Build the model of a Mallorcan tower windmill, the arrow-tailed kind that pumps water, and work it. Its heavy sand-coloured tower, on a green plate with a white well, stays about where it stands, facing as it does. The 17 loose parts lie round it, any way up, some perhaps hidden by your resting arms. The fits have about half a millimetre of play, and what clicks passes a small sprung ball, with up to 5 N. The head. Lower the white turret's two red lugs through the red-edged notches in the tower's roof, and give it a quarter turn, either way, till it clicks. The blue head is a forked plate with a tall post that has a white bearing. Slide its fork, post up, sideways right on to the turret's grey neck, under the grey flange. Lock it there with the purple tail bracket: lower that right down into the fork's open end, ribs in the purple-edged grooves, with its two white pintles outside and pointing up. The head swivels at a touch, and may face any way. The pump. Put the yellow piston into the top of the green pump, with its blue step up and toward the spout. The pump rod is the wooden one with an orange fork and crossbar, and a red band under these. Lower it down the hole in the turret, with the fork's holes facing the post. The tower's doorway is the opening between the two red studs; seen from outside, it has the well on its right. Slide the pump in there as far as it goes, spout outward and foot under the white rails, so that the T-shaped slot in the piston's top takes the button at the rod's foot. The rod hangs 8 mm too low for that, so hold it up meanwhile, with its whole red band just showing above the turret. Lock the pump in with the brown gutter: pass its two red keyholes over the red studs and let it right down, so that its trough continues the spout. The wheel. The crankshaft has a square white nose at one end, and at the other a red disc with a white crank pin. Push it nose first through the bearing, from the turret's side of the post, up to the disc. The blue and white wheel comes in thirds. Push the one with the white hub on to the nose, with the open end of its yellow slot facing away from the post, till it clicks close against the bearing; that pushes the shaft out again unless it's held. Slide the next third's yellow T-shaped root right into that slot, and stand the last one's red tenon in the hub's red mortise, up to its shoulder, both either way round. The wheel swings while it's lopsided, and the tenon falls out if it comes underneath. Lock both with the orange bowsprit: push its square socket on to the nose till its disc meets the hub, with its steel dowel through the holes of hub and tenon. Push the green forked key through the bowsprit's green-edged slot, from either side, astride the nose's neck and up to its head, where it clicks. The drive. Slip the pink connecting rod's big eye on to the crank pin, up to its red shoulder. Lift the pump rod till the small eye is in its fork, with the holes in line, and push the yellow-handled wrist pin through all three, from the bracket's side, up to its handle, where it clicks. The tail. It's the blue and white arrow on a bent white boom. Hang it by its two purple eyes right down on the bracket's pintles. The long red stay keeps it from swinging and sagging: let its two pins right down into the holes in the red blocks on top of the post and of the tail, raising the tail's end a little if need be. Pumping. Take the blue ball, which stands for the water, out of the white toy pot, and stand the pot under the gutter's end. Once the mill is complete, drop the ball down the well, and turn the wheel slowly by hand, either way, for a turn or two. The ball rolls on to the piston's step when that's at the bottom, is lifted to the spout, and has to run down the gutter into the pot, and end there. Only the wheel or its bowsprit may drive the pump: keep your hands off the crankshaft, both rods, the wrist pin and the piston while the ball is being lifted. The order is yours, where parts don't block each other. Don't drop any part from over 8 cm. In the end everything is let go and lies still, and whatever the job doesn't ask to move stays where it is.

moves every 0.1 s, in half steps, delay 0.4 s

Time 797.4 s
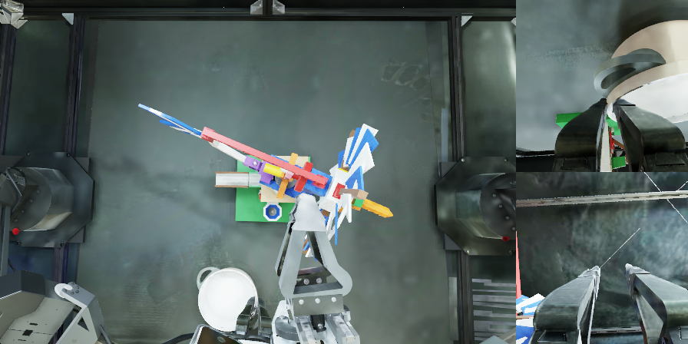C584 R506571254487500599503400500022 L496664204504586550400499508003

hold
hold
hold
hold
hold
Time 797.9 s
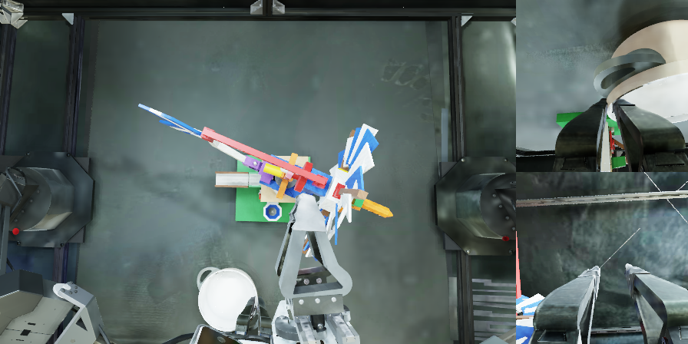C584 R506571254487500599503400500022 L496664204504587550400500508003

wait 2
L500486500
L502470499
L502448499
L505430496
L483438514499510498498
L464452534499518498498
L455468542500520500498
L449478545501522502498
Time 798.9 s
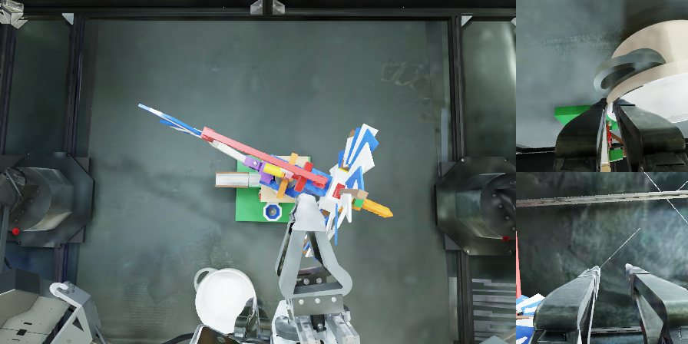C584 R506571254487500599503400500022 L495659204503586550400499507003

L444482549501524502498
L441482551501524502498
L459490535501518502498
L458494537501518502498
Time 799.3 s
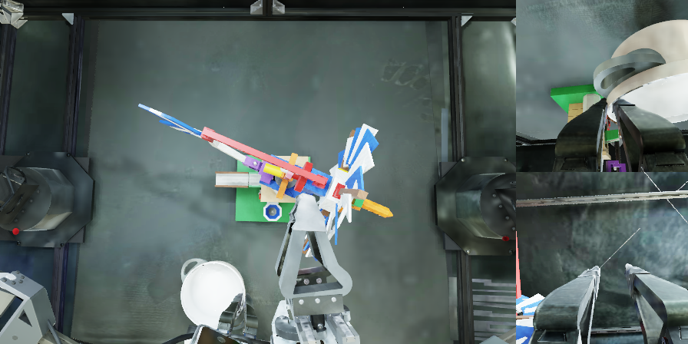C584 R506571254487500599503400500022 L488650211509587549401500517003

L452494545503522503498
L444492551503524503498
L459498538503518503498
L464510544503520503498
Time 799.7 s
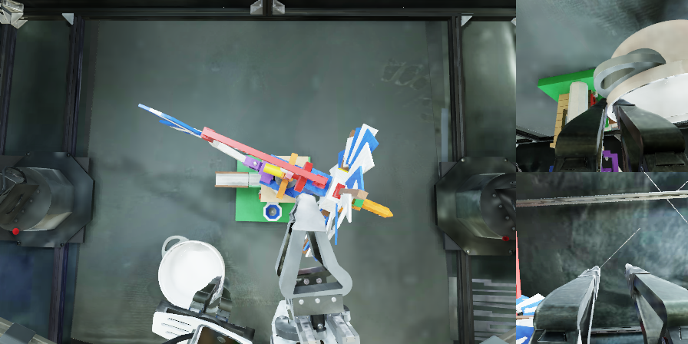C584 R506571254487500599503400500022 L479646219514587547404501528003

L461518555503526503498
L459520562503530503498
L470536563503532503498
L480552565504534505498
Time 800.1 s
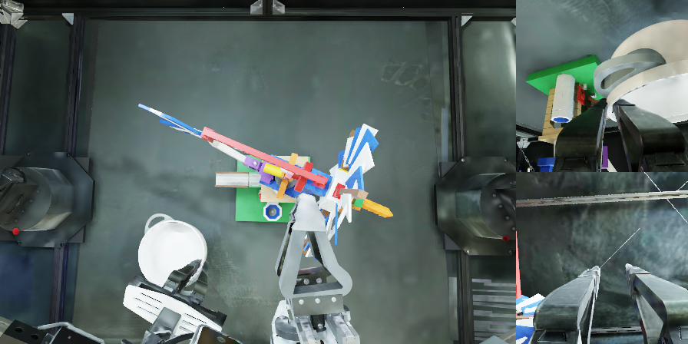C584 R506571254487500599503400500022 L472643225520587545408501538003

L486556554504532505498
L488560553504530505498
L490560549502530506498
L491554542502526506498
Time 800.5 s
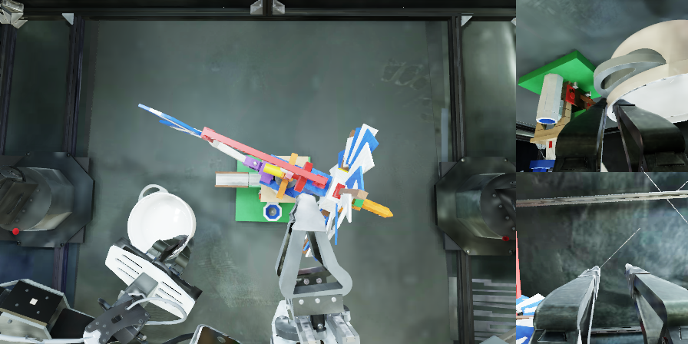C584 R506571254487500599503400500022 L465646237529587540417502556003

L492550533502522506498
L491546526502520506498
L491542523502518506498
L490538519502516506498
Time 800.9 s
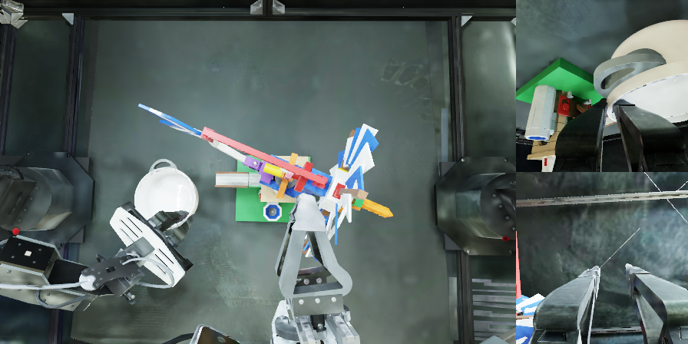C584 R506571254487500599503400500022 L463654246536586535428502569003

L492530512504510507498
L501524504504506507498
L508522501504504507498
L511522501504502507498
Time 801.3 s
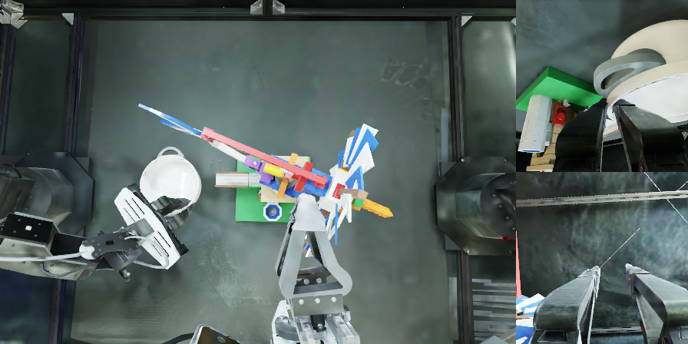C584 R506571254487500599503400500022 L463658251540586531435503576003

L516520500504502507498
L520518499502502506498
L517516496502502506498
L510516496502502506498
